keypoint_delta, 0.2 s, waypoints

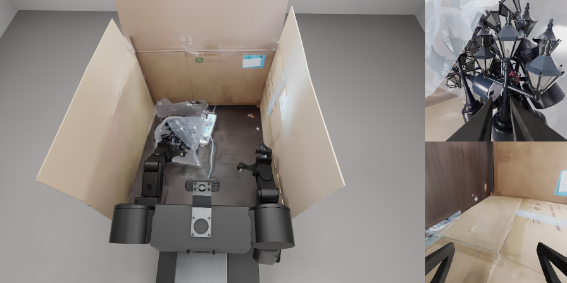R 207 1012 505, 4 37 93, 1 -93 37, 99. L -225 1149 619, 17 62 77, 2 77 -63, 21. Camera 1207, -1 87 49, 100 1 0

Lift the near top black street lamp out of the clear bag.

L502506501501506494500500501
